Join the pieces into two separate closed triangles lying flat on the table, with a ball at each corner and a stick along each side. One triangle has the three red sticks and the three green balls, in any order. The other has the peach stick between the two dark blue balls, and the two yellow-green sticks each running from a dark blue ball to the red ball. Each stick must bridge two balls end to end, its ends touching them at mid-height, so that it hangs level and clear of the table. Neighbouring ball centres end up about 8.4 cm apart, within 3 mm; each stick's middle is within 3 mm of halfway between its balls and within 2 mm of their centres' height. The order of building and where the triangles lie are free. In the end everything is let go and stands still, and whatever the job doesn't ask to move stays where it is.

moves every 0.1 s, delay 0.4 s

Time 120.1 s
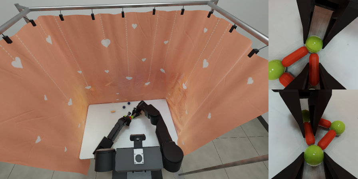C551 R494807398436559451437495577033e546730369 L490807390542577548581492441017e420780307

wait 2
L499502500
L499503500
L499503500
L499503500
L498502499
L499502499
L499502499
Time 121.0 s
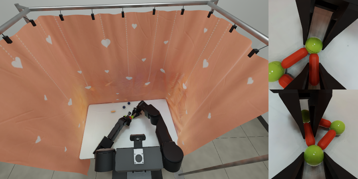C551 R494807398436560451437495577033e546730369 L490807391542577548580492441017e420780308

L499502499
L499502499
hold
hold
hold
L499501499500500500514
L499501499500500500512
L499500500500500500510
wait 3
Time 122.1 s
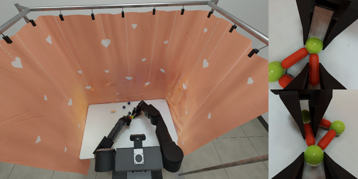C551 R494807398436559451437495577033e546730369 L490808391542577548581493441022e420780308

L493490492500499500500
L486480484501497500500
L485475476505491499525
L479477473507484501525
L486482469506485499515
L493483472505488498500
